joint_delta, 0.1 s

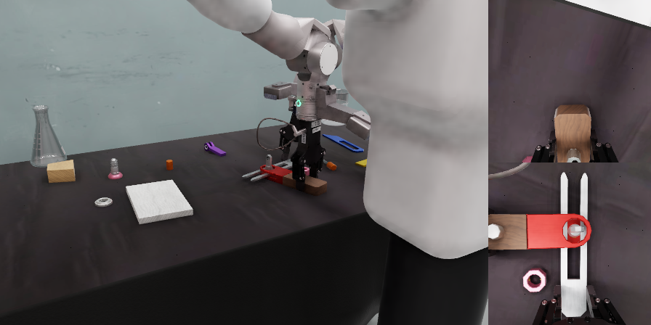R joints 91 22 -126 -59 43 -1 58, 501 -106 24, -9 31 -95, 96 29 0, 34. L joints -91 0 120 -77 -10 3 -61, 374 -63 15, 1 0 -100, -32 95 0, 42. Camera -321 454 366, 83 -44 -34, -46 -89 0

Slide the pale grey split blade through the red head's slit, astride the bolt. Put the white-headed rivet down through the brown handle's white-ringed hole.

R501496503492502506495466 L500500500500500500500458
